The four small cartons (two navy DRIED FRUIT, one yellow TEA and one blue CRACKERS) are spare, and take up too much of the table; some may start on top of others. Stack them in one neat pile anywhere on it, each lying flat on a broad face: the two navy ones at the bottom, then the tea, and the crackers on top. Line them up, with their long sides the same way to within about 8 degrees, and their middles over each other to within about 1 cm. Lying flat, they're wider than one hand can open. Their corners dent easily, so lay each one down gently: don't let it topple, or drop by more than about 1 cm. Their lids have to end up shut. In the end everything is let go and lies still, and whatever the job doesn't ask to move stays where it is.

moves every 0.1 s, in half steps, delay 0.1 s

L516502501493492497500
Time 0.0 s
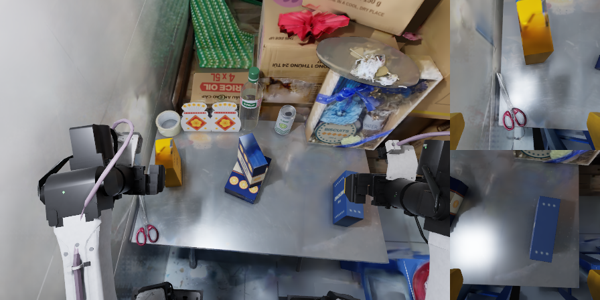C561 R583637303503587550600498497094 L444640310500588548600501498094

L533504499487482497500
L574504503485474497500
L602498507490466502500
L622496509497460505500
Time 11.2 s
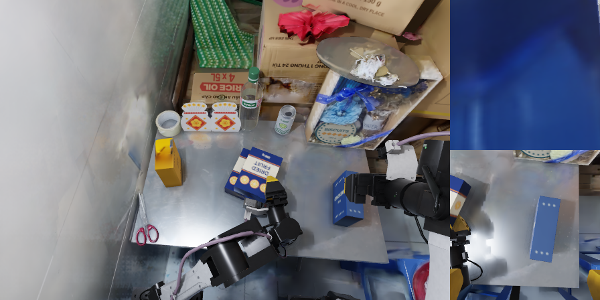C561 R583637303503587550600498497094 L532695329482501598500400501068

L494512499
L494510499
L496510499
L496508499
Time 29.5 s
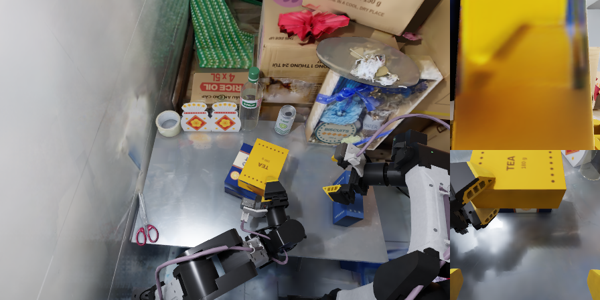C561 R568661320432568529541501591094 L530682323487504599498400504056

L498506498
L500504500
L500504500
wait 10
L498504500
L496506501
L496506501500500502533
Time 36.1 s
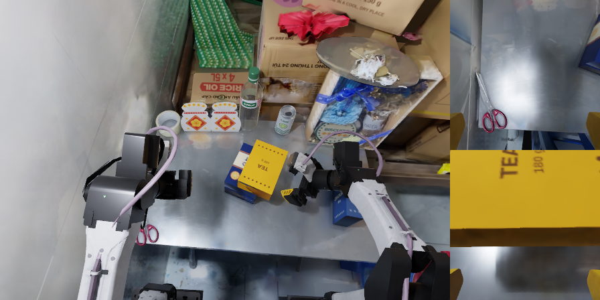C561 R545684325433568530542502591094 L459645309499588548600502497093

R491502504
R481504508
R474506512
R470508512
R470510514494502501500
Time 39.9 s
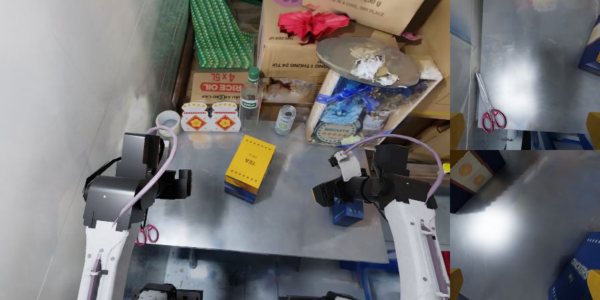C561 R575671314477589539595511530094 L459645309499588548600502498093

R597500455482576481500
R597506455482574481500
R586520462487564484500
R575536468487552488500
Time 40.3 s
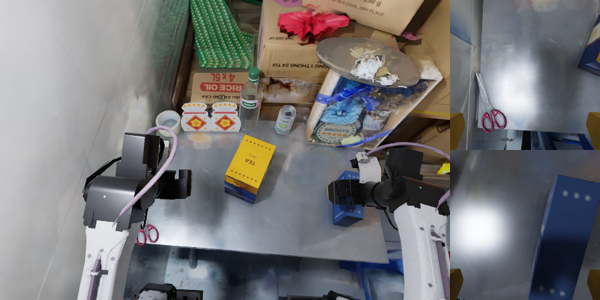C561 R587672310495593536600505499094 L459645309499588548600502498093

R548534474490534492500
R526532470489520496500
R513526473489510498500
R509524476491506498500
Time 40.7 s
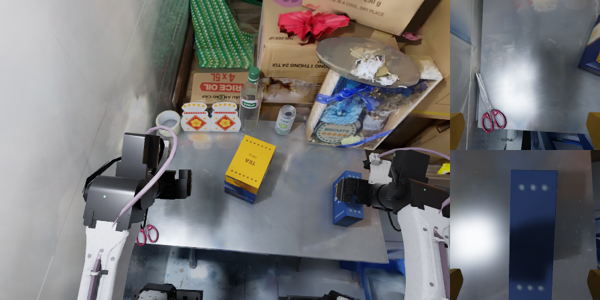C561 R593673309504594535599502483094 L459645309499588548600502498093

R507524476492506500500
R507524476492506500500
R506514480494504499500
R504506489
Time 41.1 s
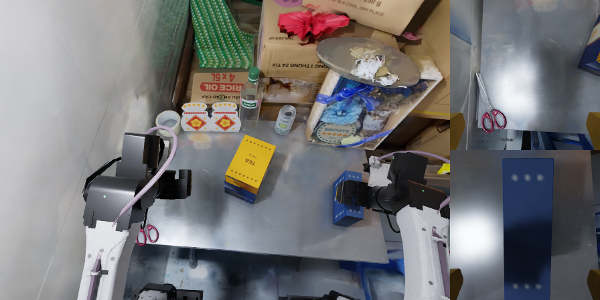C561 R594676307505595532598501481094 L459645309499588548600502498093

R501500494
R499498494
R499498496
R499498496
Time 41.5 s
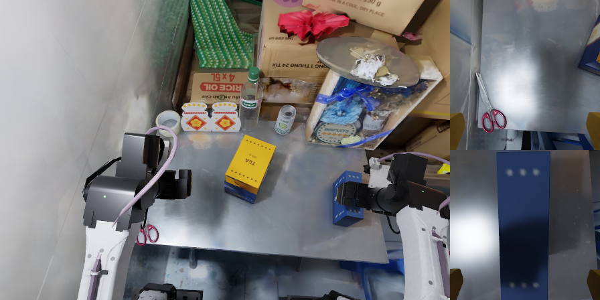C561 R594676307506595531598501481094 L459645309499588548600502498093

hold
hold
hold
hold
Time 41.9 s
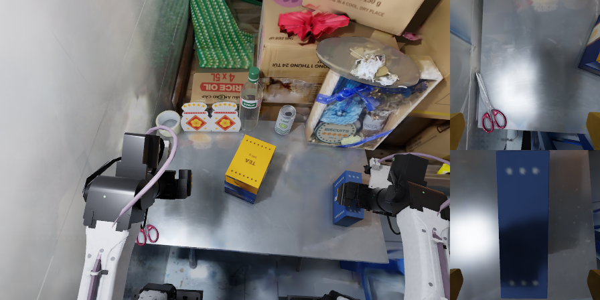C561 R594676307506595531598501480094 L458645309499588548600502498093

R499516506
R500532510
R502548518
R503556522
R502558520498500500493
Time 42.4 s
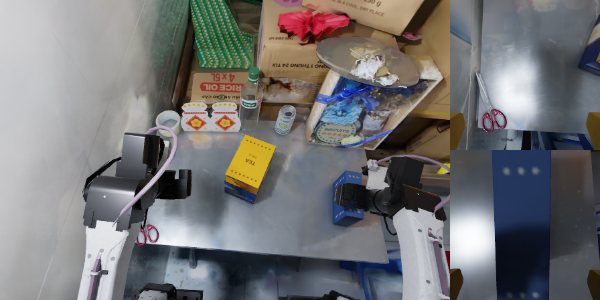C561 R595680308506594533598500480094 L458645309499588548600502498093

R502558518496500501493
R501546514496500501489
R500536512496500503492
R498526511
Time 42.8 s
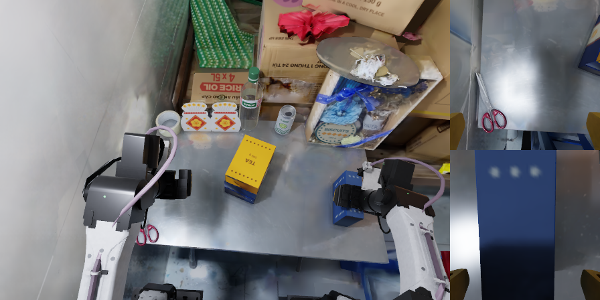C561 R595688310506594532598500480081 L458645309499588548600502498093

R498520511
R498516509498500500493
R498516509498500500493
R497514507496500501486
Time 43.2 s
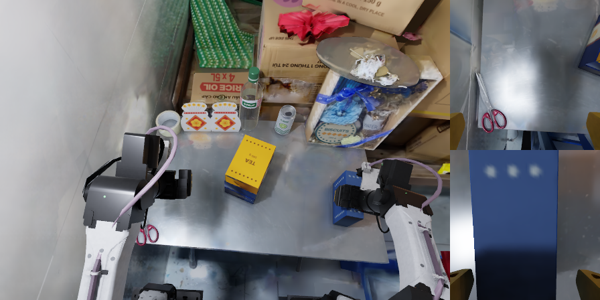C561 R596689310506594532598500480076 L458645309499588548600502498093

R497512507496500501486
R498512509498500502486
R498508509500498500486
R497502507500498500486
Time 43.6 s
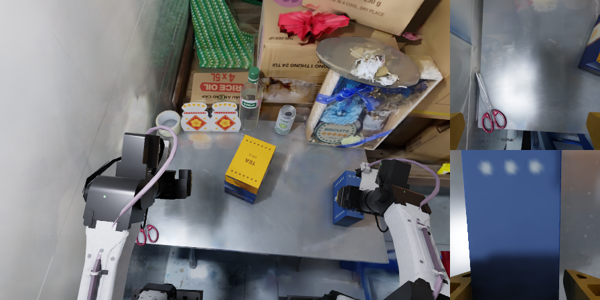C561 R596690311506595531598500480052 L458645309499588548600502498093

R496502503500500500486
R498502502500500500486
R498502502500500500493
R500502502500500502493
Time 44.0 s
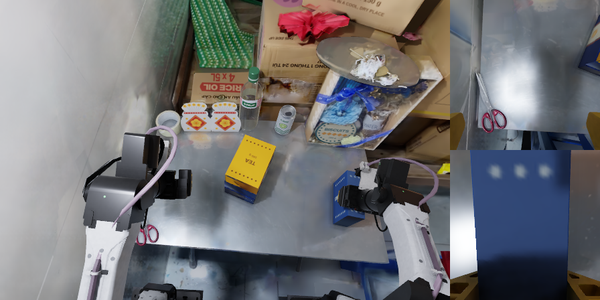C561 R595690311506595531598500480048 L458645309499588548600502498093

R500502502500500502493
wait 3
R500486500
R500470500
R500446502
R503420504
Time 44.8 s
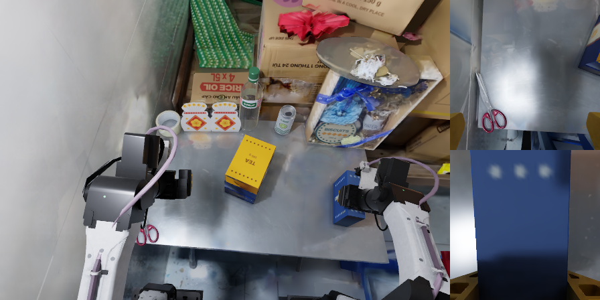C561 R595690310506595529598500480048 L458645309499588548600502498093

R500392512508500500490
R499368525516500501490
R483360528521502512490
R467360529523504524490
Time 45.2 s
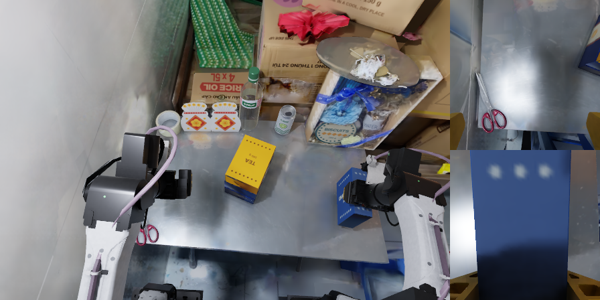C561 R594675310503596526598503479048 L458645309499588548600502498093

R449374531527506539490
R438382533531508549490
R427400530532508557490
R422410527531508561490
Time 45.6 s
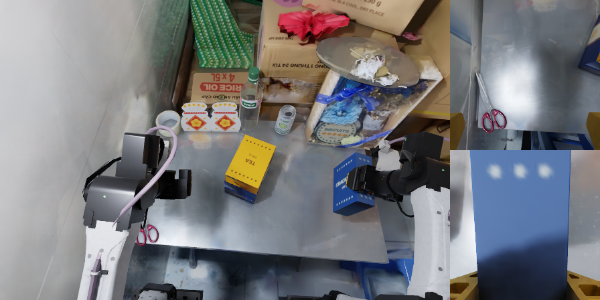C561 R587661314486593535594523477048 L458645309499588548600502498093

R419422523530508565490
R417426521530508565490
R415432522532508567490
R409444513531508569490
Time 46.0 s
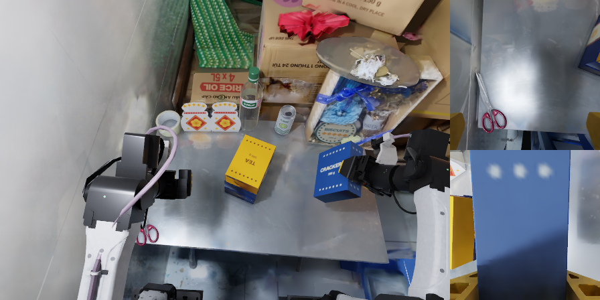C561 R578656320463580547582552475048 L458645309499588548600502498093

R400452502527506570490
R398452499525504570490
R389458497523502573490
R391464494519502574490
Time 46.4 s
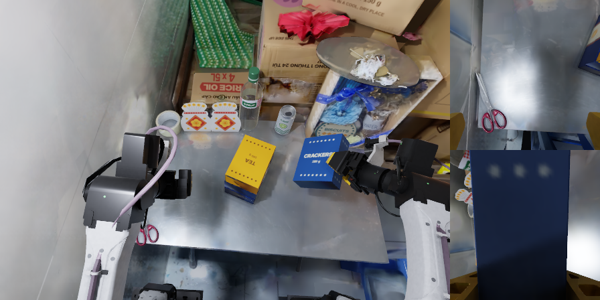C561 R567656326447559561563576482048 L458645309499588548600502498093

R389476488514500577490
R391486486510498576490
R390500484503498575490
R395512485497498572490
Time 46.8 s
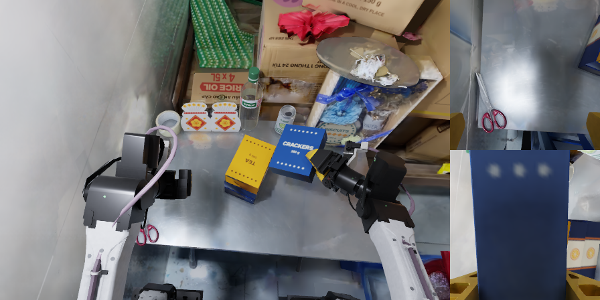C561 R551657330434527570536593498048 L458645309499588548600502498093

R406518489491498565490
R420530500485502556490
R442534508482506541490
R458524513485508528490
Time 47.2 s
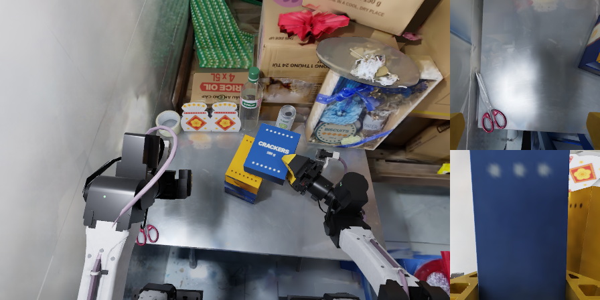C561 R535663329426506567508600500048 L458645309499588548600502498093

R482502512493510516490
R495486507500508508490
R505478503505508503490
R502476502508504500490
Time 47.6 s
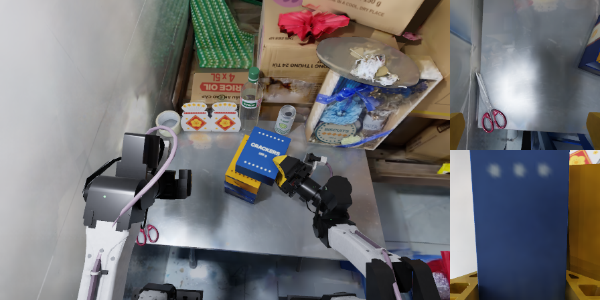C561 R532666331428506569502600493048 L458645309499588548600502498093

R502476500508504500490
R500476498508502500490
R500476498508502500490
R499478496506500501490
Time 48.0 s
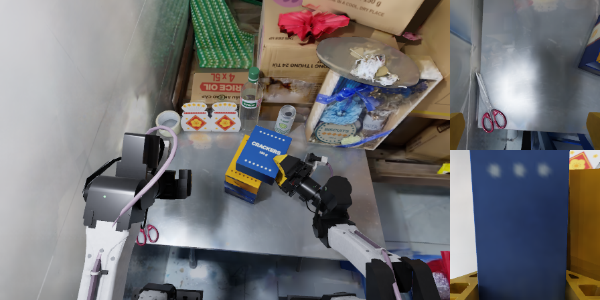C561 R532666331429506570502600493048 L458645309499588548600502498093

R499480496506500501490
R499484496
R500492498
hold
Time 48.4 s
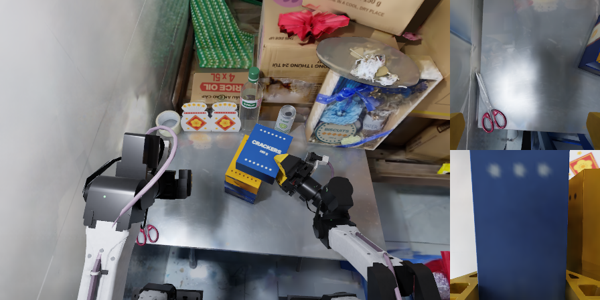C561 R532663331429504570501600496048 L458645309499588548600502498093

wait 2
R499506496
R497512495500498500490
R496522491500496500490
R494530491
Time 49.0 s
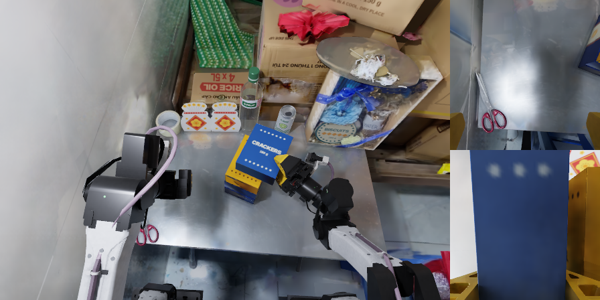C561 R532663330429501570501600499048 L458645309499588548600502498093

R494538493494494501490
R495548495492494500490
R496546499490496500490
R496542499492496500490
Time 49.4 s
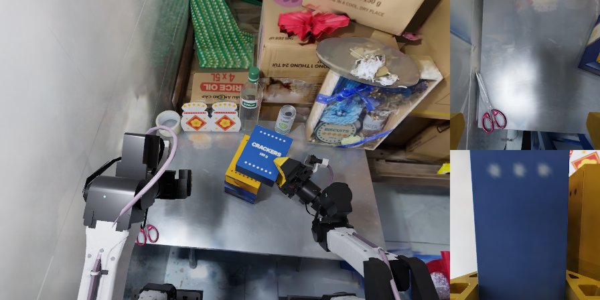C561 R532666329429500570501600500048 L458645309499588548600502498093

R496536499492496500490
R496534499492496500490
R496530499492496500490
R496526499494496499490
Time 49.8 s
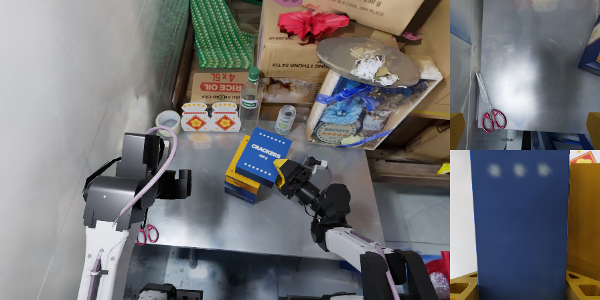C561 R532667329429500570501600500048 L458645309499588548600502498093

R496524499494496499490
R496524499492496500490
R497522496494496499490
R497512496
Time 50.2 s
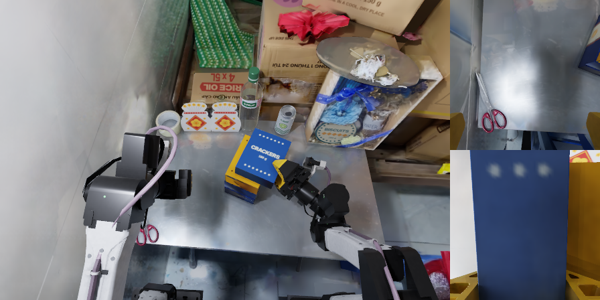C561 R532669329428502569501600498048 L458645309499588548600502498093

R498508498
hold
hold
R500502500500500500537
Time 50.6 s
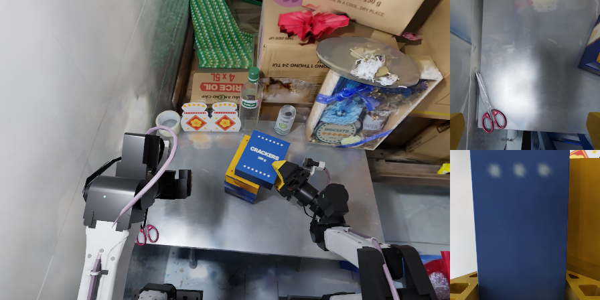C561 R532670329428502569501600497048 L458645309499588548600502498093

R500502500500500500537
R500504500498500498521
R502504502
R502504502
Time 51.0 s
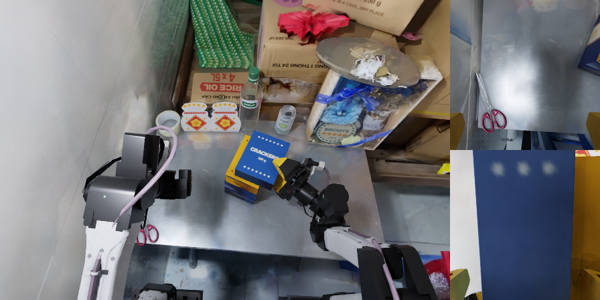C561 R531670329427502568501600498084 L458645309499588548600502498093

hold
R522498489502502500511
R544498476502502500510
R566496464511492485505
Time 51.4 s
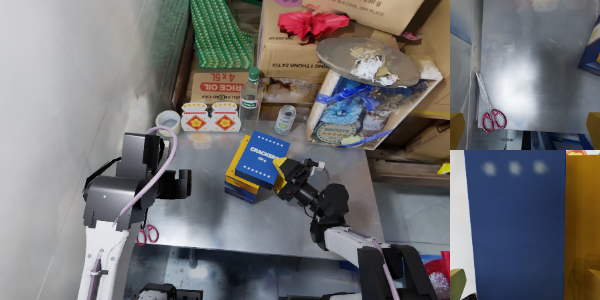C561 R534671328428504569501600496093 L458645309499588548600502498093

R575488456523480471500
R557486460539466453500
R532478467555452440500
R515460483571444430500
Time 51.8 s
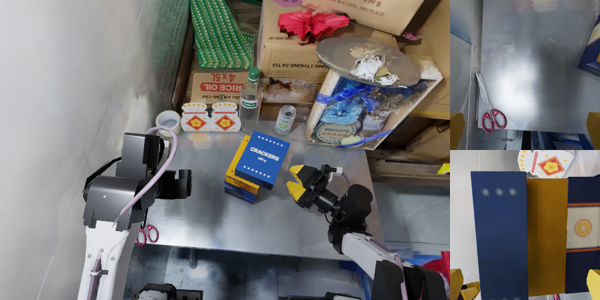C561 R546676323423517561516598493094 L458645309499588548600502498093

R511446492589442426500
R511442502603440423500
R512450510604440421500
R512464518604438419500
